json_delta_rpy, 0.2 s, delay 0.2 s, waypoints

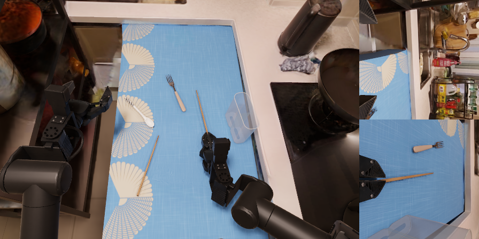R 480 -182 26, 86 2 -51, 3 -100 0, 6. L 591 214 204, 95 -17 -27, -17 -99 3, 108. Camera 148 -1 843, 44 -8 -89, -3 -100 7

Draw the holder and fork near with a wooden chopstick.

{"right": {"position": {"x": 0.4, "y": 1.0, "z": -4.2}, "rotation": {"roll": -0.2, "pitch": 0.0, "yaw": 0.0}, "grip": 0.00}}
